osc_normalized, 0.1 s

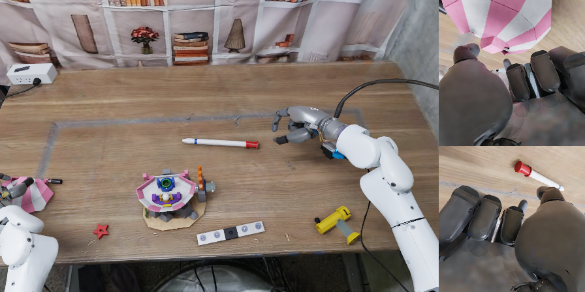R 574 -206 133, 8 50 -86, -99 16 0, 23, tips -46 -147 232, -45 -179 232, -14 -138 140, 5 -143 133, 21 -150 124. L 517 519 57, 52 -7 -85, 14 99 0, 47, tips -70 140 223, -70 198 222, -32 150 130, -10 154 129, 2 168 110. Camera 34 -9 875, 57 -4 -82, -7 -100 0

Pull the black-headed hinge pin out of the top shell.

[0.000, 0.000, 0.000, 0.000, 0.000, 0.000, 0.47, 0.000, 0.000, 0.000, 0.000, 0.000, 0.000, 0.000, 0.000, 0.000, 0.000, 0.000, 0.000, 0.000, 0.000, 0.000, 0.009, -0.003, -0.013, 0.000, 0.000, 0.000, 0.02, 0.000, 0.000, 0.000, 0.000, 0.000, 0.000, 0.000, 0.000, 0.000, 0.000, 0.000, 0.000, 0.000, 0.000, 0.000]
